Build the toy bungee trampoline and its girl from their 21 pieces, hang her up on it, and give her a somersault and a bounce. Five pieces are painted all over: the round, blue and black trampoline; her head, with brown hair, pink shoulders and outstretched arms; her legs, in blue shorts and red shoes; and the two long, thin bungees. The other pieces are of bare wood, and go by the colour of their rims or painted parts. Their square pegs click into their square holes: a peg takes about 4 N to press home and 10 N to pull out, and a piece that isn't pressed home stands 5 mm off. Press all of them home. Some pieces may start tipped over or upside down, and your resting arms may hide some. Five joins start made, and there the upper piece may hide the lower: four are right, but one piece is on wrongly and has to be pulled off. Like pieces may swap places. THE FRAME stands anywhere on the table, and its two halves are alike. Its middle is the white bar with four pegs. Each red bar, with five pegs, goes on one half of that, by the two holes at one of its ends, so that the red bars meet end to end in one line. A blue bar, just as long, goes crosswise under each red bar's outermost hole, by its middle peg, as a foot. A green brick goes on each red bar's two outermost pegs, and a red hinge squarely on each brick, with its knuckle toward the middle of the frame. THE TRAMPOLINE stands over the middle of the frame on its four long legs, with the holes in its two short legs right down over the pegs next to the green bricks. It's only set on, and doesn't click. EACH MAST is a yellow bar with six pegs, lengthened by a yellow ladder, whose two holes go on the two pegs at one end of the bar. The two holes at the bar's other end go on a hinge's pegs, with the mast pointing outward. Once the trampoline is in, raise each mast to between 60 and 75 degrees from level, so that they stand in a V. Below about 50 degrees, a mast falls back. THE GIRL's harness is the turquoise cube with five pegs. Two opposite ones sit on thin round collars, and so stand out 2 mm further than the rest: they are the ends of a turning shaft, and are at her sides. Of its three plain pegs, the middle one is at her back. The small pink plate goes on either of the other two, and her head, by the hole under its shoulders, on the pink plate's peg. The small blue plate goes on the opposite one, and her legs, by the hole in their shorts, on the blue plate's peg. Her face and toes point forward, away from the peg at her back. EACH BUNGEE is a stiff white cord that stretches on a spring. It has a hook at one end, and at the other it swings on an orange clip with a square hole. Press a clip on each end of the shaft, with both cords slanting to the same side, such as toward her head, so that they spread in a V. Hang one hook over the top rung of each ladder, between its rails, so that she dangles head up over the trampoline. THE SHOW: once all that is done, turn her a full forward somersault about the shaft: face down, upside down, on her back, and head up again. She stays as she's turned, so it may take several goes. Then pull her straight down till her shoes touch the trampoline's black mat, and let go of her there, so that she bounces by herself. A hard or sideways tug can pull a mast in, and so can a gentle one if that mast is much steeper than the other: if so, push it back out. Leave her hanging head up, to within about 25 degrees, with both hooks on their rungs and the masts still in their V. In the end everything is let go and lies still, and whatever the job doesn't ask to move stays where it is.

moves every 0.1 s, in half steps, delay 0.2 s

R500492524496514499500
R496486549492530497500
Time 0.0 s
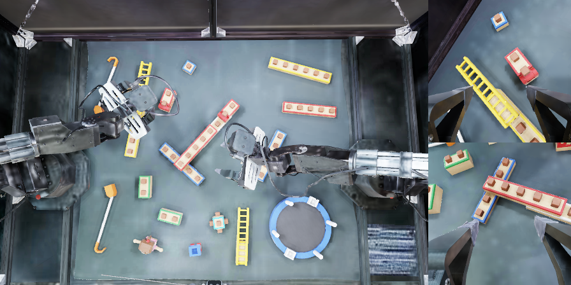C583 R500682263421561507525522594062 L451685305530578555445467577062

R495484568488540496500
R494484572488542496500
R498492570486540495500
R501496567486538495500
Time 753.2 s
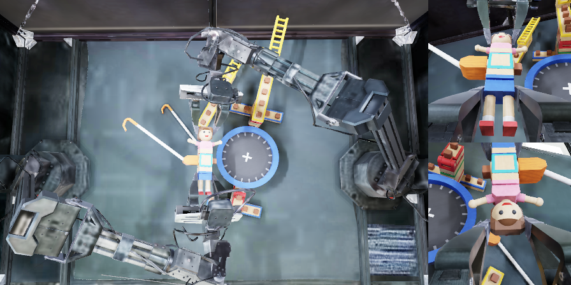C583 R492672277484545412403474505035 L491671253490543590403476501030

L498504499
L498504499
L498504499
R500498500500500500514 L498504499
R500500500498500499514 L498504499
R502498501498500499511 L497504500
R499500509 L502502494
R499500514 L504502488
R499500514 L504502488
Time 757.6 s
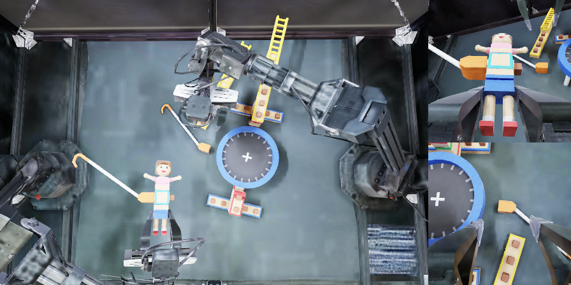C583 R492679281493574433401505516052 L466665232491544590403475502030

R500536530536522484505 L493498507
R500532534537522487505 L493498507
R500532537538522488500 L494498505
R499530542540520489500 L494498505
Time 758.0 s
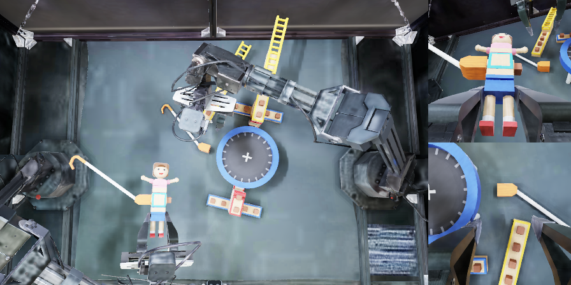C583 R492686283498588452405513528056 L464665231491543590403475502030

R501528543540520492500 L494498505
R498526543541518495500 L494498505
R497524545540518497500 L494498505
R497516538528514498500 L495498506
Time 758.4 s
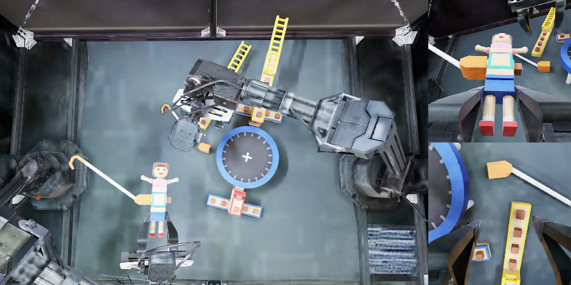C583 R492691287501596473409512540058 L464665231491543590403475502030

R498514533522510501500 L496498505
R498512530516508502500 L499498504
R498514530515508503500
R499514529515508503500
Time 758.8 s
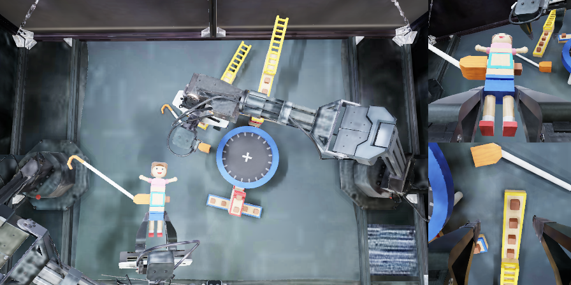C583 R492695290502599489411507545058 L463664231490543590403475501030

R497514528515508503500
R497510528515508503500
R498508526510508503500
R499502522506506502500
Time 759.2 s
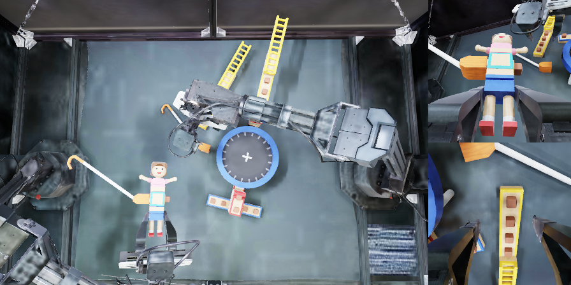C583 R492698292502600497412503547058 L463664231490543590403475501030

R499500522503506502500
R499500519503506502500
R499500519503506502500
R499500519503504502500
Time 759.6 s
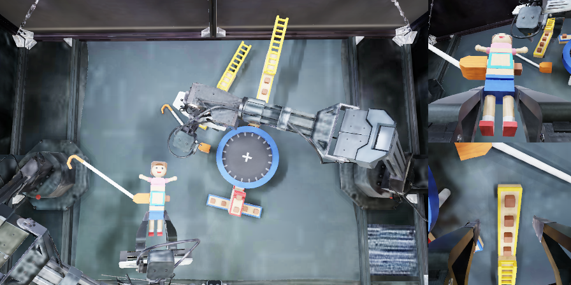C583 R492699292502600499412502548058 L464664231490543590403475501030

R499500519503504502500
R499500519503504502500
R499500519502506504500
R499500519502506504500
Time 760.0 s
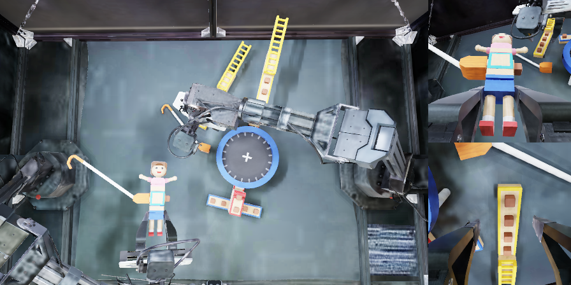C583 R492699292502600500412502548058 L463664231490543590403475501030

R499498519500506503500
R499496519500506503500
R499498519500506503500
R498498520502506504500
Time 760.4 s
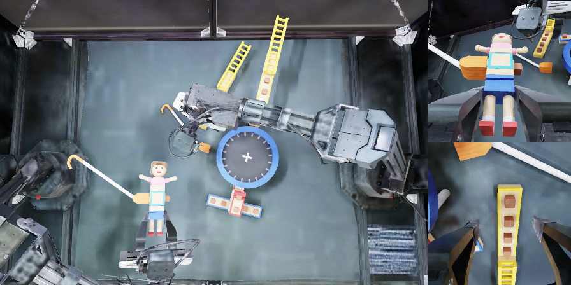C583 R492699292502600500412502548058 L463664231490543590403475501030

R498498520503506502500
R498496520503506502500
R498498520502504504500
R498498520502504504500
R498496520502504504500
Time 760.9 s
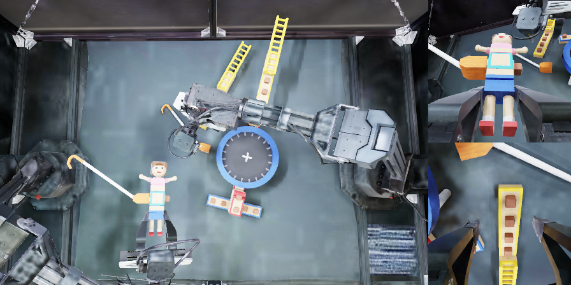C583 R492699292502600500412502548058 L463664231490543590403475501030

R498496520502506504500
R498496520502506504500
R498496520502504504500
R498496520
R498496520502506504500
R498496520502506504500
R498496520502504504500
R496514519502504504500
R495530516502506504500
R497540515
R497532515
R501536516
R503538517
